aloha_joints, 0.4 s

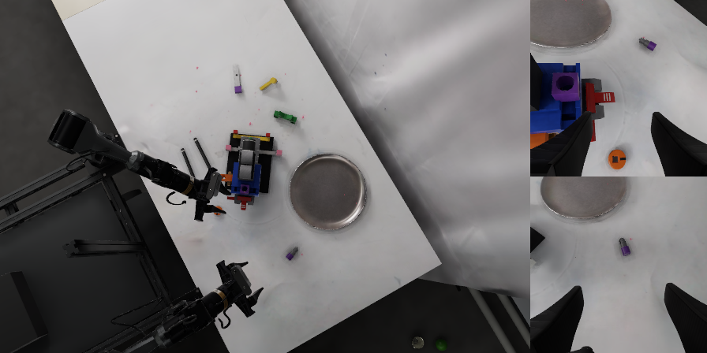R joints 4 48 -34 0 40 0, 233 -283 203, 67 3 -74, 6 -100 0, 77. L joints -52 93 -52 -4 6 -11, 264 -48 151, 46 -57 -68, -66 -73 17, 54. Camera 310 -223 1442, 8 14 -99, 88 -48 0
[-0.900, 1.616, -0.906, -0.075, 0.111, -0.188, 0.55, 0.069, 0.839, -0.587, -0.007, 0.706, 0.006, 0.77]

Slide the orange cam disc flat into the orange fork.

[-1.220, 1.727, -0.502, -0.535, -0.719, 0.010, 0.54, 0.065, 0.849, -0.577, -0.001, 0.720, -0.002, 0.78]
